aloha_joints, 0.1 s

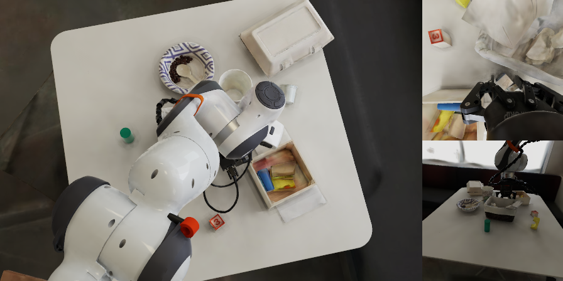R joints -14 39 -7 -105 15 130 19, 550 -178 16, -17 20 -97, 78 63 0, 62. Camera 249 -211 1311, 23 6 -97, 25 -97 0
[-0.243, 0.683, -0.122, -1.834, 0.270, 2.273, 0.337, 0.70]

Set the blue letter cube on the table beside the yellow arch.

[-0.245, 0.680, -0.123, -1.832, 0.270, 2.266, 0.337, 0.69]
